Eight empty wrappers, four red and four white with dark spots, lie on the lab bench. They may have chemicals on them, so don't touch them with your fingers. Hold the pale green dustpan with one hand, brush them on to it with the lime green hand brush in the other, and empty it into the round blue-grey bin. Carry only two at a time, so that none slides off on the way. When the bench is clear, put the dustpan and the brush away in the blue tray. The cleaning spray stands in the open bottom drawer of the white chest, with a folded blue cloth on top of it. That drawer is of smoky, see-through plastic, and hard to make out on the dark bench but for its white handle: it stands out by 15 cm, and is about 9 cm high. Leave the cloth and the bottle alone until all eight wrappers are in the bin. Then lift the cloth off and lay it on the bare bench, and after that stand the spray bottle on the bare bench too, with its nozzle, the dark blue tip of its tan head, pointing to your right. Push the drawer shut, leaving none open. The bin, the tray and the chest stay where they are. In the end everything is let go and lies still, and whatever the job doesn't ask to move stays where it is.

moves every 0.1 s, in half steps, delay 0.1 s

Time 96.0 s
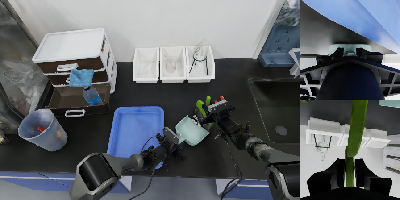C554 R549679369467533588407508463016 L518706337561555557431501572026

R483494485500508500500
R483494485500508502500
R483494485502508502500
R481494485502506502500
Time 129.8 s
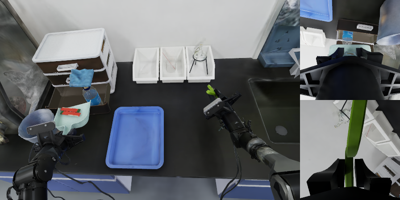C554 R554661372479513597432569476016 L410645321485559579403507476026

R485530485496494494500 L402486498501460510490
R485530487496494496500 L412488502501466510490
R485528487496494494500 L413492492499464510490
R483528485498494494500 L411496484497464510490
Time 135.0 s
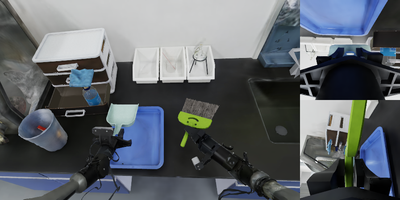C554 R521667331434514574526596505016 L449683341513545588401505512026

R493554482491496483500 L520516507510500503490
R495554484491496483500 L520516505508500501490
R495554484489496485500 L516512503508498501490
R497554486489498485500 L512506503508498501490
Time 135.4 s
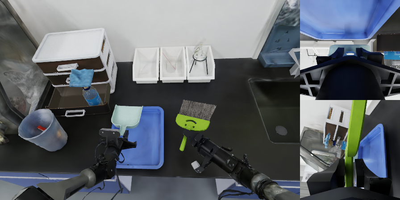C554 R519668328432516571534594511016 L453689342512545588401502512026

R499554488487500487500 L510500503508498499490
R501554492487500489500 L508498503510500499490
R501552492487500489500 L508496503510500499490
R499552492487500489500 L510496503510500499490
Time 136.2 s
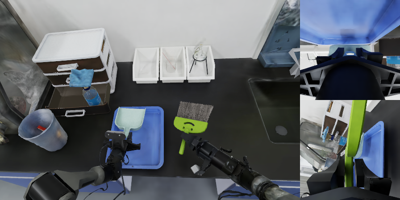C554 R518669326430518569539591515016 L455694342510546588401500512026

R504550498484504495500 L500482502510500497490
R506550500484504495500 L502482502508500499490
R506544502486504497500 L502482502508502499490
R504532502490504497500 L502484500508502499490
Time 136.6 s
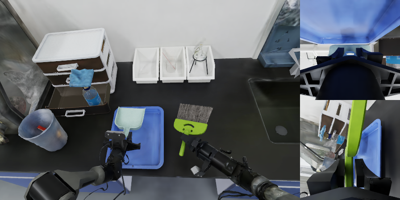C554 R518672325431521569540591512016 L455694343510545589401500511026

R502518502494502498500 L500486500
R502508502 L500488500
L502492500
L502496500
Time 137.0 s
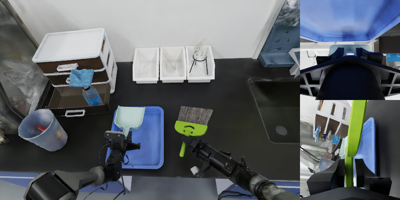C554 R519675325432525569541591508016 L455692343510542590401500511026

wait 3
L502512502496498500490
L504524502492498501490
L504538504488498501490
L504548506484496501490
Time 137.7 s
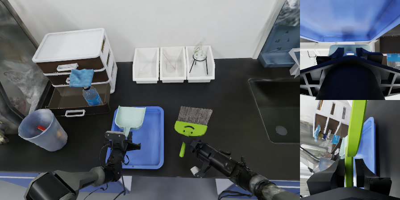C554 R519675325432525569541591508016 L456693343511543590401500512026

L504546506484496499490
L504542506486496499490
L502536506488496499490
L502528506492496501490
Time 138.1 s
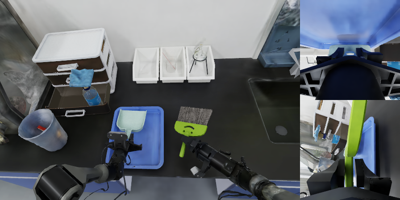C554 R519675325432525569542591508016 L456699343510549587401500511026

L502524504492496501490
L502526504492496501490
L502526504492496499490
L502526502490496499490
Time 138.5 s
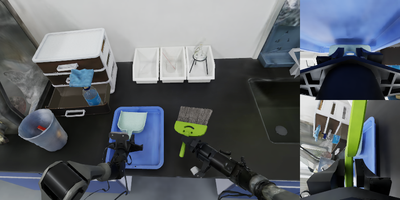C554 R519675325432525569541591509016 L457703343508551585401500510026

L500520502492496499490
L500516502494498498490
L500512502
L498510502
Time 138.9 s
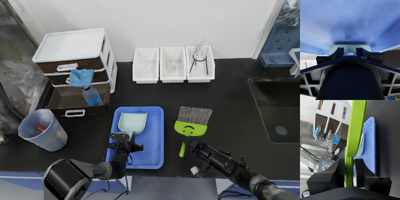C554 R519675325432525569541591509016 L457704343508553585400501509026

L498510502
L498510502
L500508502
L500504500
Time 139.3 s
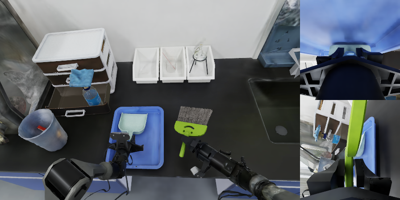C554 R519675325432525569541591509016 L457705343509554584400501510026

L498502500
hold
hold
hold
L498500500500498500526
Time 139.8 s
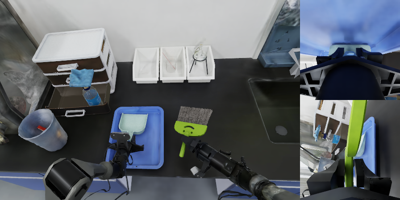C554 R519675325432525569541591509016 L457705343509554584400501510026

L498500500500498500526
L498500500500498502520
hold
hold
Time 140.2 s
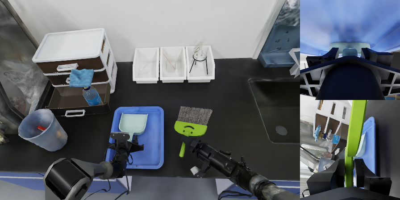C554 R519675325432525569541591509016 L457705343507554584400501508050

hold
hold
L502494502502502500500
L504488502504502498500
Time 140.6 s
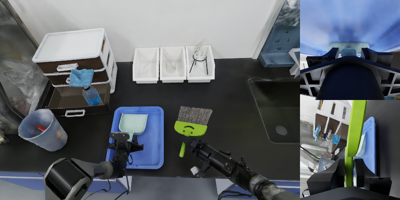C554 R519675325432525569541591509016 L457705343507554584400501508050

L508464503508502493500
L512440507513504487500
L526418504511510481500
L536408498507516480500
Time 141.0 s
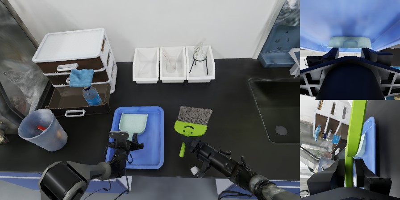C554 R519675325432525569541591509016 L459698344511549586401505510050

L553418484495526480500
L562430474485534481500
L570448463477536485500
L573458455471536488500
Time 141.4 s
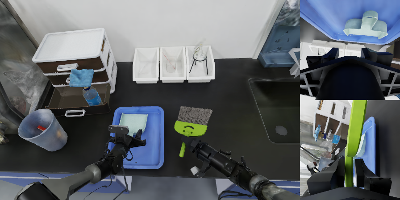C554 R519675325432525569541591509016 L467687342527551582404517522050

L558472462477526491500
L555474458476522494500
L559472454476520496500
L567468450474522496500
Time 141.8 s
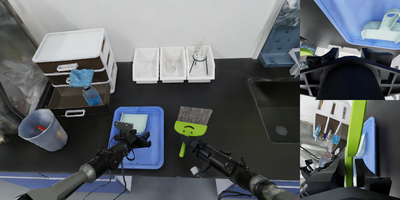C554 R519675325432525569541591509016 L477681336543560567410526534050

L567468446474518498500
L564468444474516502500
L562468442474514502500
L541476457482508501500
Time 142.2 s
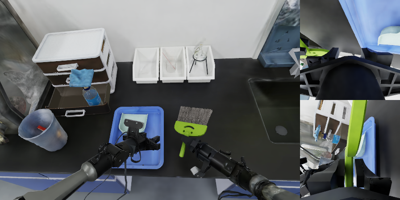C554 R519675325432525569541591509016 L489676328549568554414531540050

L543480457480508503500
L549482451478508505500
L560480444476510506500
L541492457480506505500
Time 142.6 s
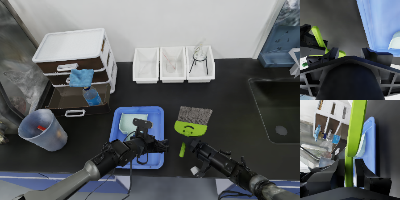C554 R519675325432525569541591509016 L497671322551572546415534541050

L543500457480504507500
L551504453479506509500
L553504452481504509500
L548518463482504507500
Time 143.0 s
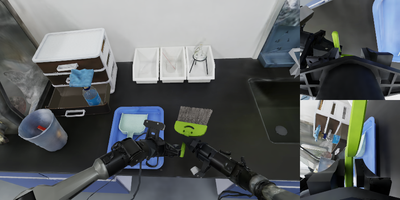C554 R519675325432525569541591509016 L507670315551578536416536541050

L540528475486502507500
L535532482488502507500
L519522487492500507500
L511518491494500504500
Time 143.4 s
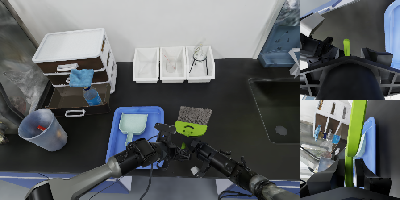C554 R519675325432525569541591509016 L513674313550581532416536541050

L508518497
L508518499
L508514499
L508510499
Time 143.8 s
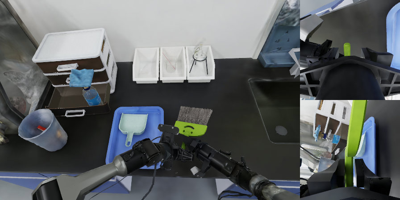C554 R519675325432525569541591509016 L515678313549582531415535540050

L506506498
L506506496
L506508496
L506506496
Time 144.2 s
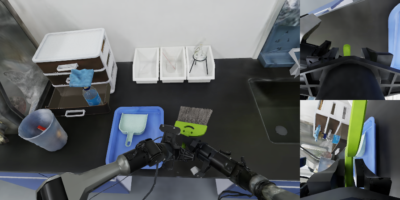C554 R519675325432525569541591509016 L517680314549582531415535540050

L502502496
L500498494
L498496494
L498496494
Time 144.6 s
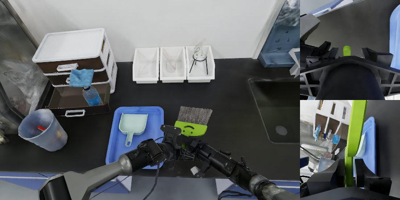C554 R519675325432525569541591509016 L517681314549582531415535540050

L498496494
L498496494
L498496494
L498496496
L498496496
L498496498
L498496498
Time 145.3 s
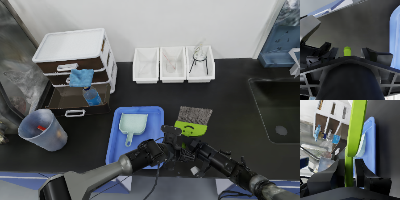C554 R519675325432525569541591509016 L517681314548582530415535540050

hold
hold
hold
hold
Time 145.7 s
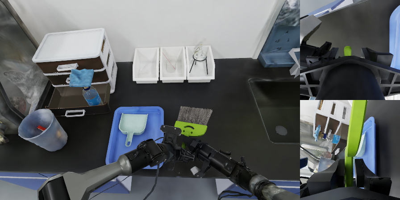C554 R519675325432525569541591509016 L517680314548582530415535540050

hold
L500502500500500500460
L500502500500500500460
L500500500500500500465
L498502502500500500484
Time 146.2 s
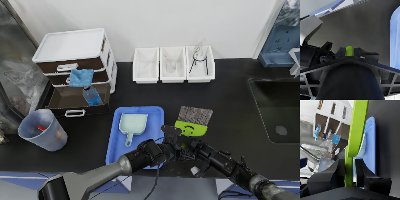C554 R519675325432525569541591509016 L518680313549582530416535540014

L496502502500498500487
L498502502500498500487
L498502502500500500487
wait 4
R500500500500500500529
R500500500500500500529
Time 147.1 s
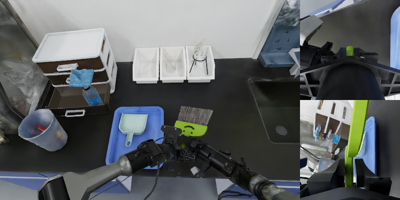C554 R519675325432525569541591509027 L517680313549582530416535540014

R500500500500500500517
L502496502
L502496502
L502496502
